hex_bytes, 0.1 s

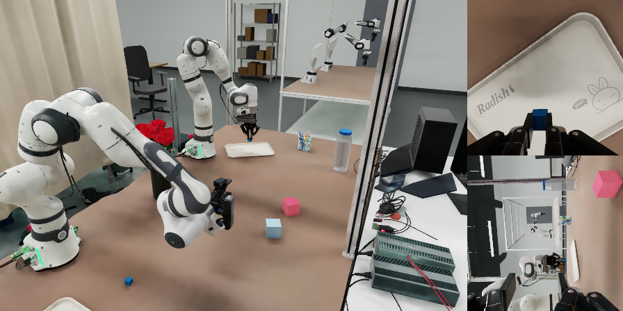R -20 619 1069, 45 0 90, -1 100 0, 55. L 108 761 1962, 1 100 -1, -91 1 42, 19. Camera 862, 0 41 91, 100 0 0

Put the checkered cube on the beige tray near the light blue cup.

8008008008008008006157F97FE8468077FD7F1FEA
